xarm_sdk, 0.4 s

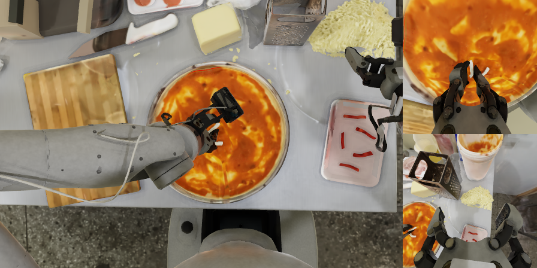R 456 -237 224, 80 13 -58, 14 -99 -3, 121. L 310 76 31, 20 -28 -94, -82 -58 0, 8. Camera 302 11 833, -1 11 -99, 0 -99 -11
right.set_servo_cartesian([456.1, -237.2, 224.3, -177.4, -54.4, 6.1])
right.set_gripper_position(850)
left.set_servo_cartesian([309.8, 75.9, 30.8, 179.8, -20.3, -54.6])
left.set_gripper_position(57)

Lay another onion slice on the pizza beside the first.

left.set_servo_cartesian([310.5, 76.9, 26.0, 179.9, -20.2, -54.7])
left.set_gripper_position(151)
